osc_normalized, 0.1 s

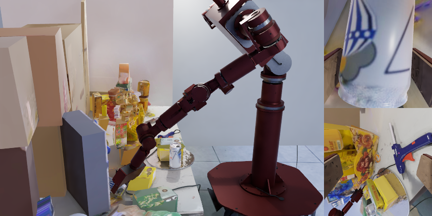R 209 -291 172, 83 22 -51, -49 -14 -86, 74. L 576 317 34, 46 -26 -85, -63 -77 -11, 60. Camera 537 1776 934, -10 -93 -34, -99 10 0

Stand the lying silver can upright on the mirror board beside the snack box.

[0.000, 0.000, 0.000, 0.000, 0.000, 0.000, -1.00, 0.002, -0.001, 0.000, 0.000, 0.000, 0.000, 0.49]
